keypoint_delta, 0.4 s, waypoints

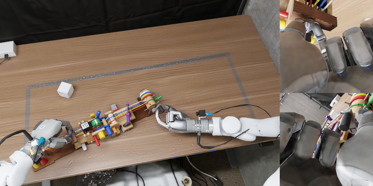R 96 1037 468, -55 -3 83, 82 17 55, 31, tips -63 -143 233, -59 -182 233, -30 -145 134, -9 -147 131, 10 -153 122. L -272 1010 343, 37 92 10, -19 -3 98, 0, tips -53 164 216, -54 171 219, -30 153 127, -9 155 123, 10 160 115. Camera 1131, 0 88 47, 100 0 0

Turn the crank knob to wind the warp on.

R505478499497500499504501504t500500500i500500500m500500500r500500500 L499486500500501493500500493t500500500i500500500r500500500
